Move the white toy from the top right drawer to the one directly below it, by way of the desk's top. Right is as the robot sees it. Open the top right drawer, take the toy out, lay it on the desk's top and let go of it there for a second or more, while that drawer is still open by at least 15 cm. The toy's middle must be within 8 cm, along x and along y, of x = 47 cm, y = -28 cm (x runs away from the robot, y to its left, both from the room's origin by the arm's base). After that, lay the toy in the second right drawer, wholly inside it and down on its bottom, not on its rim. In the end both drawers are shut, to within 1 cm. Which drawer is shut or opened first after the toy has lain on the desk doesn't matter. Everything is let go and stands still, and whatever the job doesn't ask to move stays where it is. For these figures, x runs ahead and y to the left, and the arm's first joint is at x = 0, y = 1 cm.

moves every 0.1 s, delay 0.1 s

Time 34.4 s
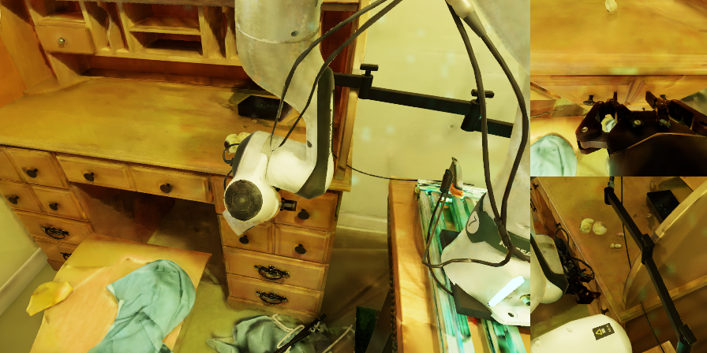C538 R507651414517567572597499478063e525497349

R499494516504500501500
R499494516504500501500
R499500503504500501500
R499507489504500501500
R499513476504500501500
R503523469504500501500
R507529467505500501500
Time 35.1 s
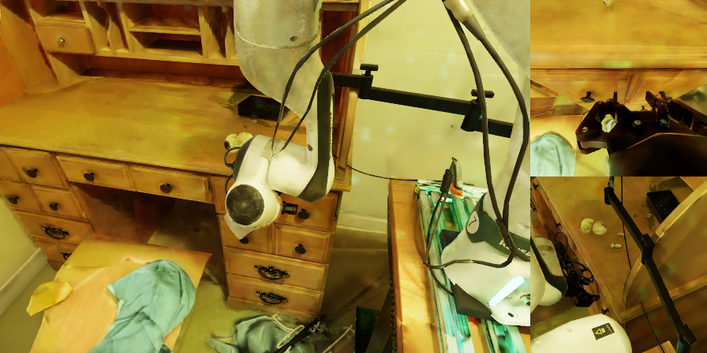C538 R508654411517568572597499478063e524498348

R511532470505500501500
R516535480504500501500
R518537488504500501500
R519538494504499501500
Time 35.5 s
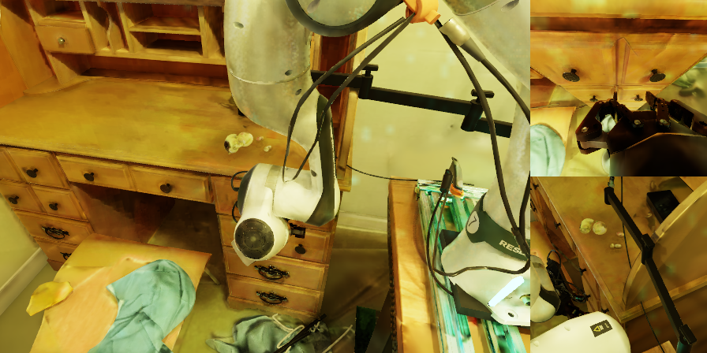C538 R513663401518567572597498477063e520506345

R519540497504499502500
R519541496504499502500
R516538496503499502500
R513539500503498503500
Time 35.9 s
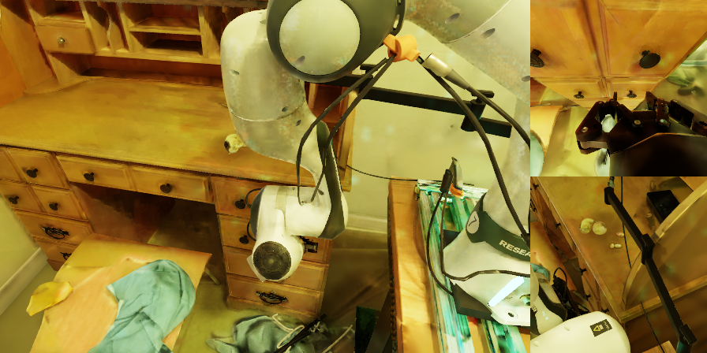C538 R522675400519567572597497476063e517516345

R511541504503498503500
R505531505503498503500
R502529511503499503500
R499527517502499503500
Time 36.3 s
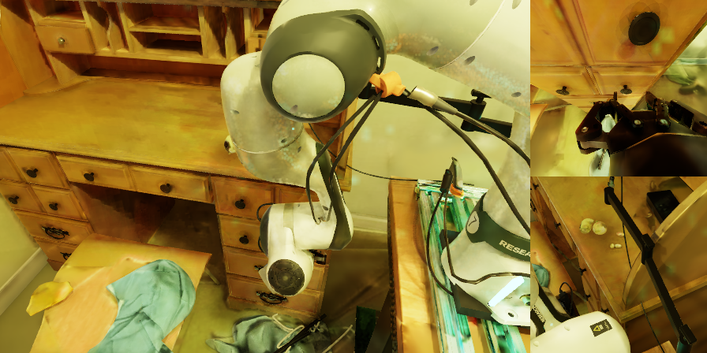C538 R527685400519566573597497477063e515527345

R498525521502499503500
R498524522502499502500
R498520519
R497517514
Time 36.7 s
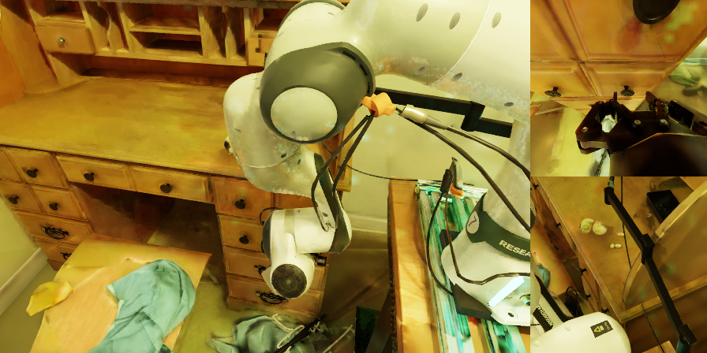C538 R529692405519565574597498477063e515534347

R495511509
R494507505
R494503503
R494502502
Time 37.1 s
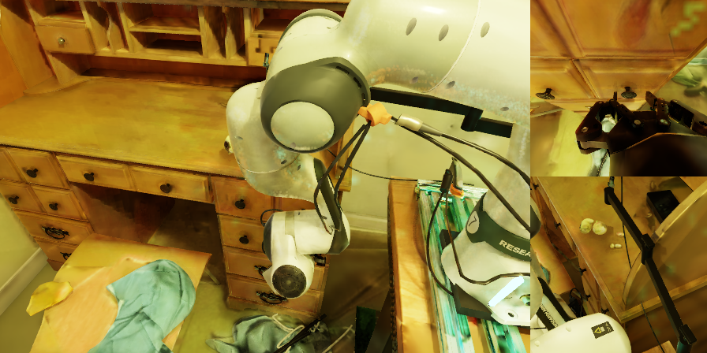C538 R529695407519565574597498477063e515538348

R495501502500499502460
R495501502500499502460
R496501502500499502460
R498500502500500502460
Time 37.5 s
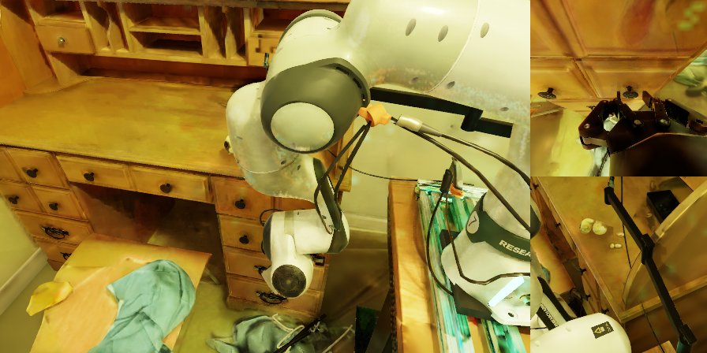C538 R528695407518565574597499478046e515538348

R499500501500500501460
R500500500500500500465
R501500500500500500465
R501500500500500500465
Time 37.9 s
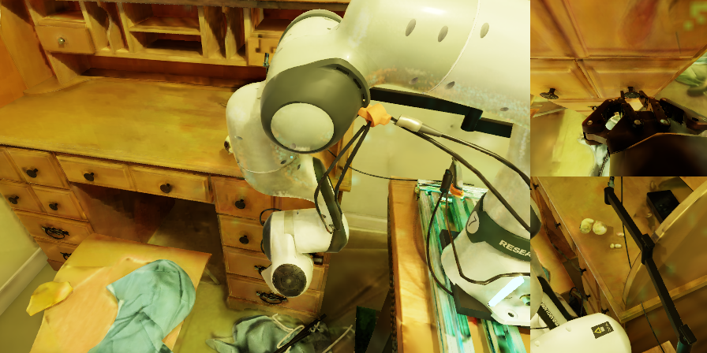C538 R528695408517565574598500478035e515538348

hold
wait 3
R497500485
R494501471
R491501458
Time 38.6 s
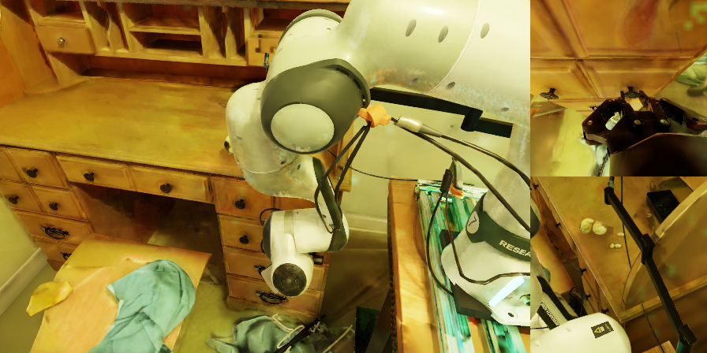C538 R528695408517565574598500478035e515538348

R488501445
R486501436
R485501434
R486501434
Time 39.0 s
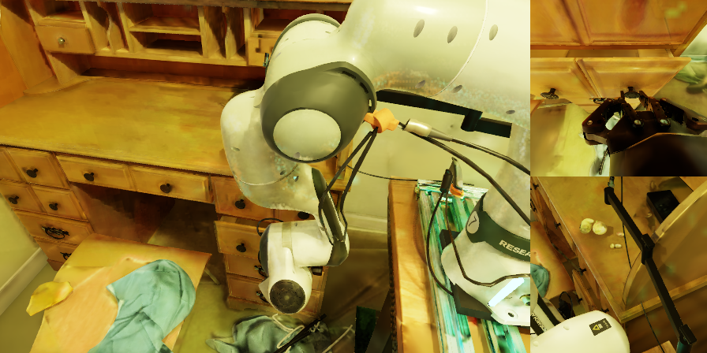C538 R526695400516565575598500478035e514538343

R486501436
R487501439
R487501439
R487501439
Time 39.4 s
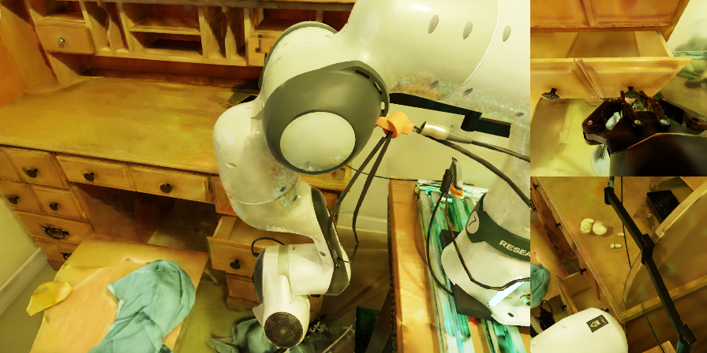C538 R522696382515564575598502479035e513537335

R488500440
R488500440
R488500440
R488500443
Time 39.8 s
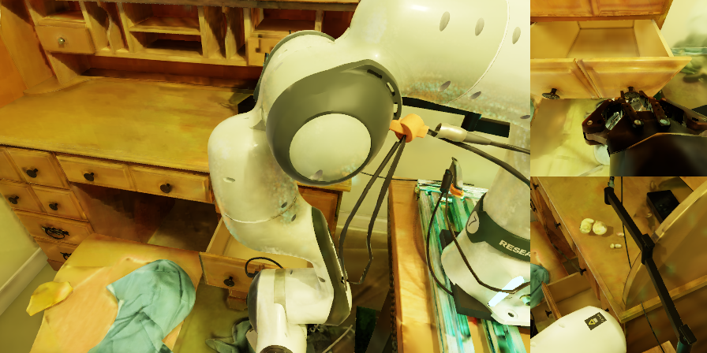C538 R518696368515565575598502479035e513537329

R491500455
R493499461
R494499466
R495499469500501497490
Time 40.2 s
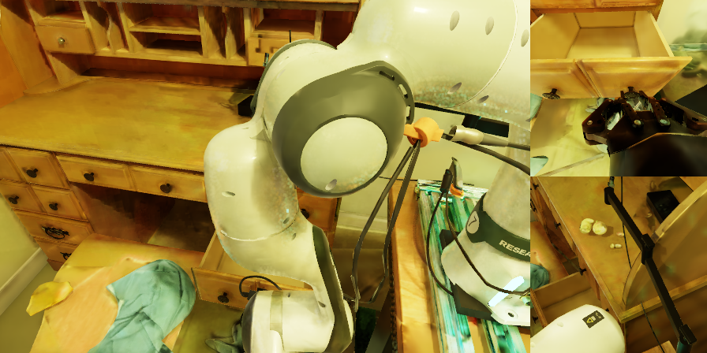C538 R516697358514566574598502479035e514537325

R495499471500501497490
R496499473500501497490
R496499475500501497490
R497499476501501497490
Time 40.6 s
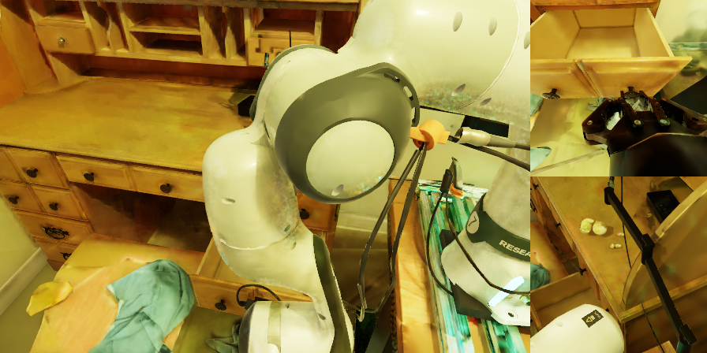C538 R515697352514566574598503479035e514537323

R497499477501501497490
R497499477501501497490
R497499478500501497490
R498498481500501497490
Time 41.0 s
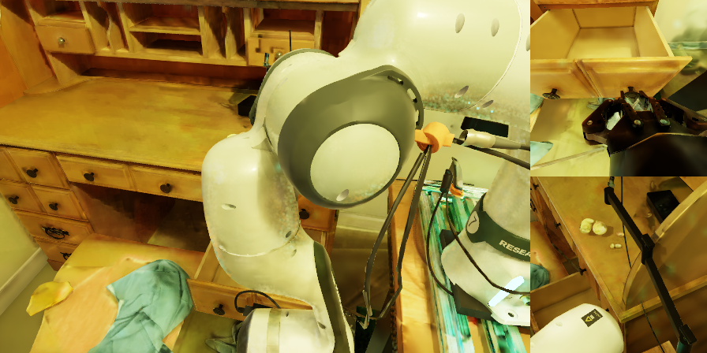C538 R514697349514565574598503479035e514538321

R499498484500501497490
R499498486500501497490
R499498487500501497490
R499498487500501497490
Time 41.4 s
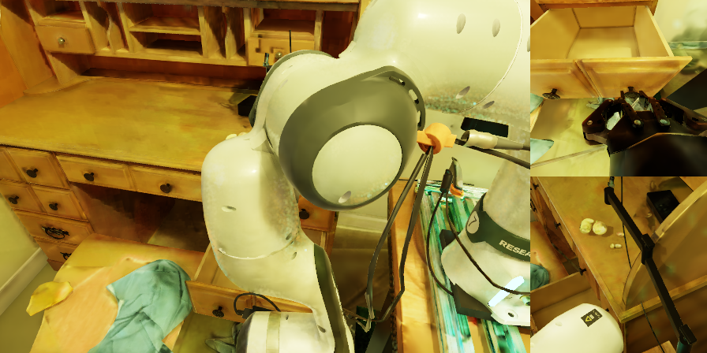C538 R514697348514566574598503479035e514538321

R500498488500501497490
R500498492500501497490
R501498497
R502498501
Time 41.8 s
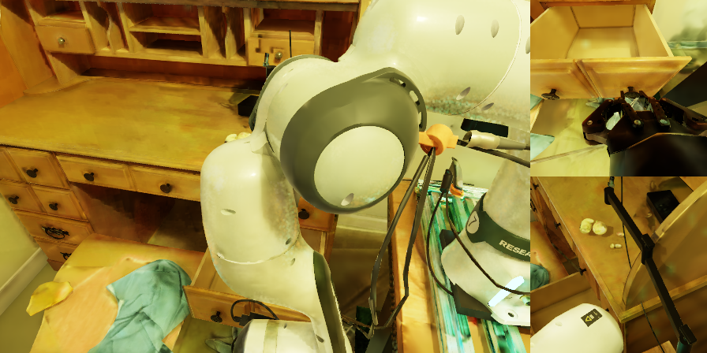C538 R513697344516565574598502478035e514539320

R503498503
R503498504
R503498504
R503498504500500499528
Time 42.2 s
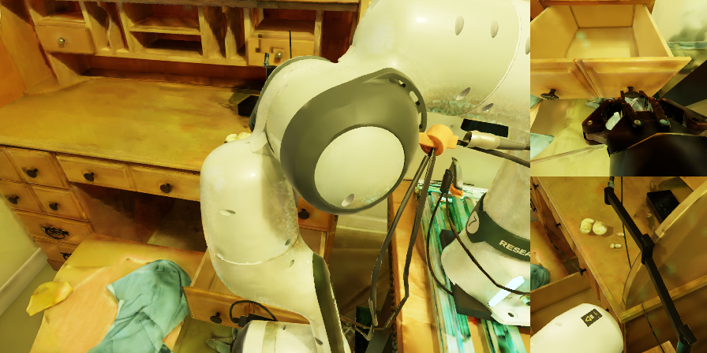C538 R513697344516565574597501478035e514539320

R503498504500500499528
R503498504500500499528
R501498503501500500520
R499498502501500501512
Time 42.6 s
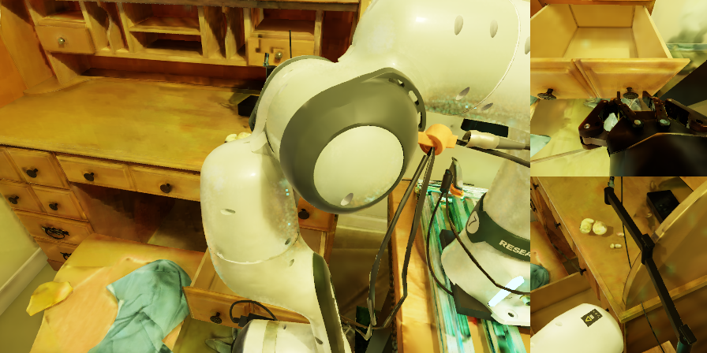C538 R514697344517565574598499478055e514539320

R498498501
R498499501
R498499500
R498499500
R498499500
R498499500
R498499500
R498499500
R494477494
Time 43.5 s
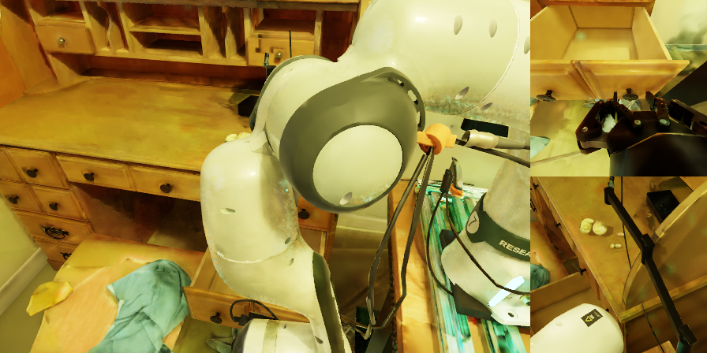C538 R514697345518565574597499478063e514538321

R491456488
R488435488
R487423490
R487420506498505500500
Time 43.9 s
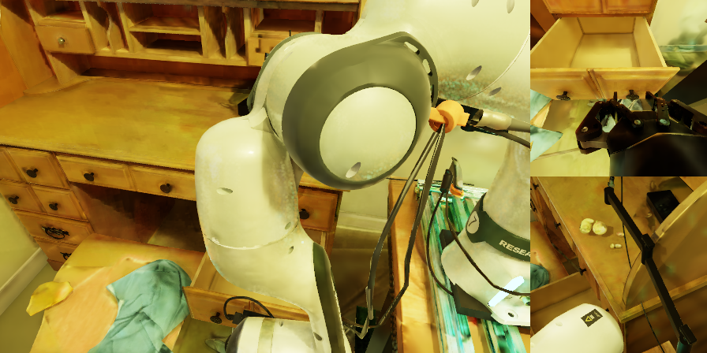C538 R511690342516565575598501479063e514532320

R488423521496509500500
R488431538495512499500
R489437547494514499500
R488443550493514499500
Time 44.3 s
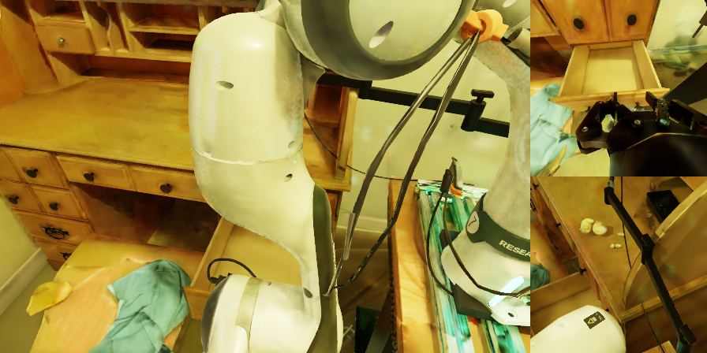C538 R503666348519565574596505471063e518510326

R487447549492514500500
R485449546491513500500
R484450544491512501500
R482450543491512502500
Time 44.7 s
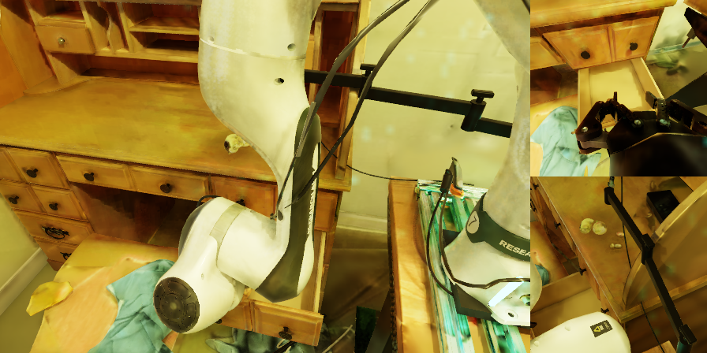C538 R497649365529568568590505456063e524496338

R481451543491512502500
R480451543491512503500
R479452544492512503500
R476452545492512503500
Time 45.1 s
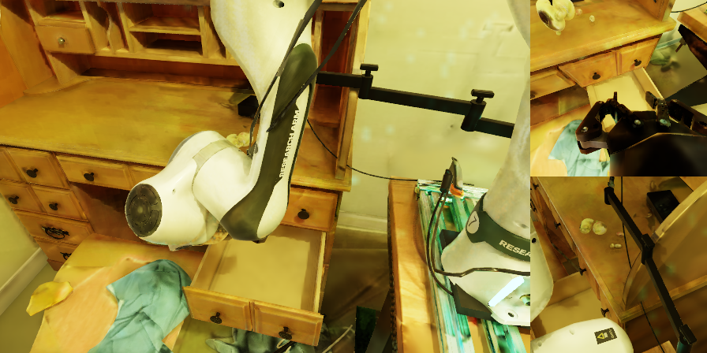C538 R492633379536572560583505444063e532485345

R475452546493512502500
R474451546493512502500
R473452546493512502500
R475455549493512502500
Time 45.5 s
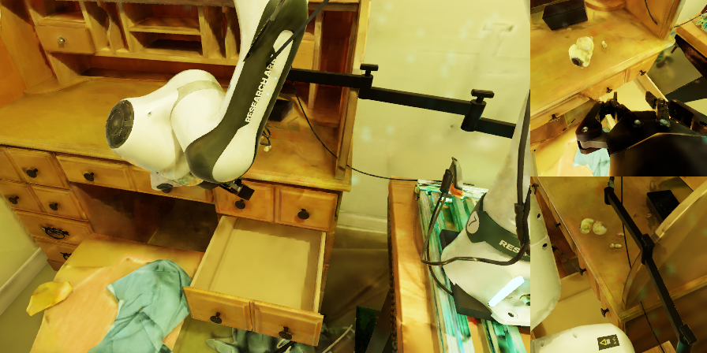C538 R486619392541575552575505434063e538480350

R477458553493512502500
R483468552493510502507
R488478549493509502507
R491486543494508502500
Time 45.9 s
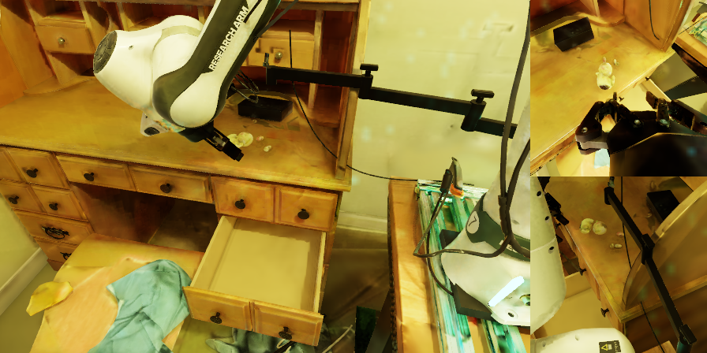C538 R481604410545578542564504424067e541478355

R491494531495505501500
R491498526495504501506
R491501523495503501506
R492502522495503501500
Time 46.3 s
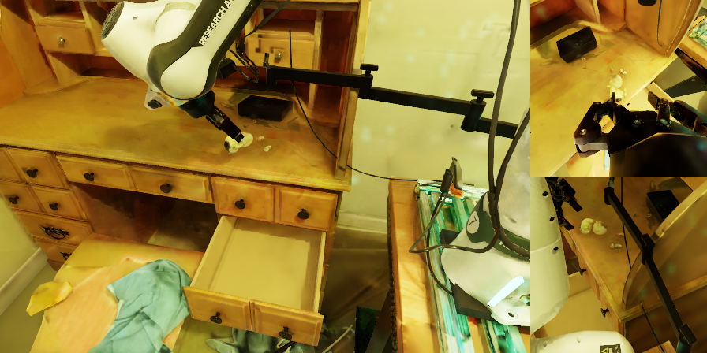C538 R482599420547580537559504419074e542479358

R492502521495503501500
R492502519496502500500
R491503516496501500500
R491503513496501501500
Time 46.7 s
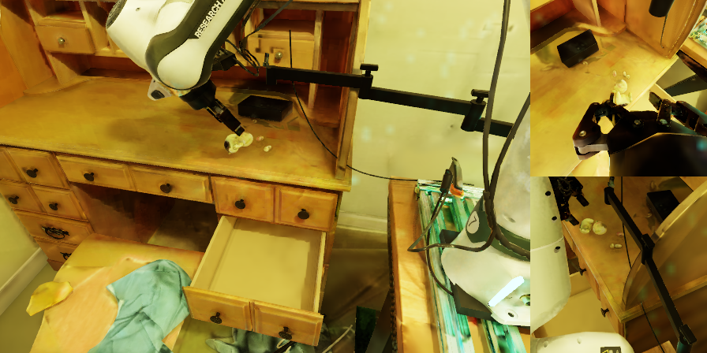C538 R482598426548581535555503417076e542480360

R491503512496501501500
R492503513496501501500
R493503513496500501500
R492504511496500501500
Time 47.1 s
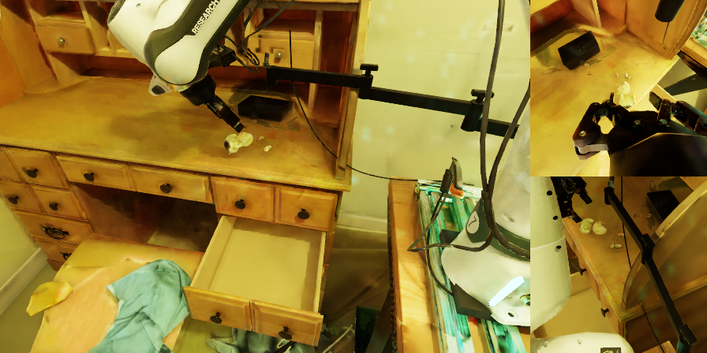C538 R482597428548581533554503416076e542481362

R492504507496499500500
R492505505497499500500
R492505504497499500500
R492505503497499500500
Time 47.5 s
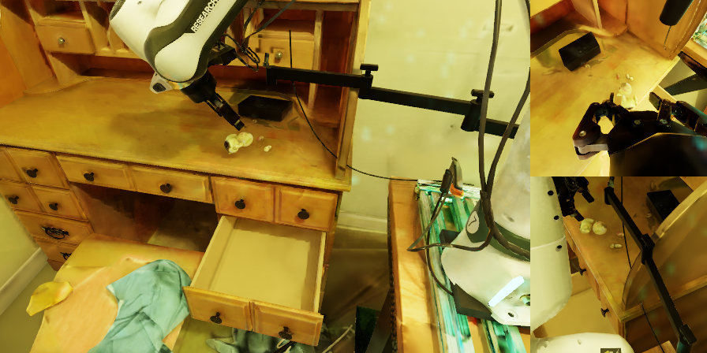C538 R482597430548581532553502415076e542481362

R492505503497499501500
R493504503
R495503503
R496502502
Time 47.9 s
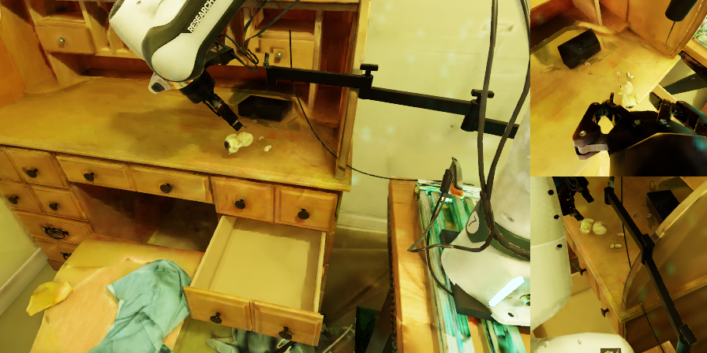C538 R481598430548582531553500415076e541483363

R498501500
hold
hold
hold
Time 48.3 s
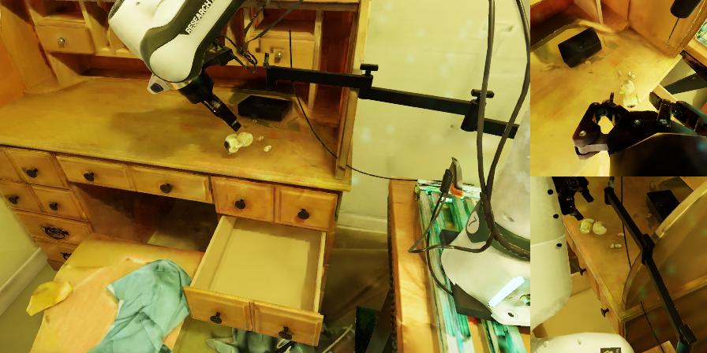C538 R480598431548582530554500416076e540483363

hold
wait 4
R507512504
R514524508
R514524508
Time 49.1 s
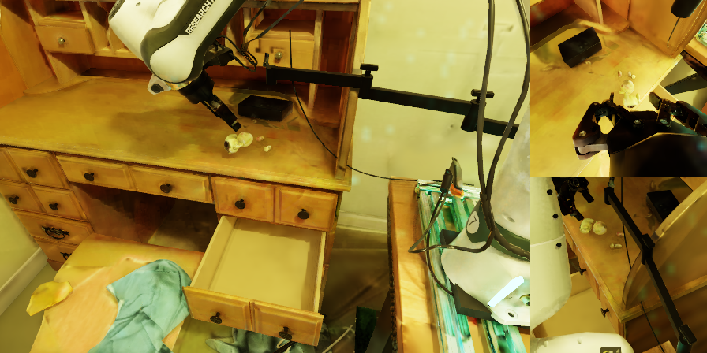C538 R480599431548582531554500416076e540484363

R516529509
R516530510
R515528511
R514526511
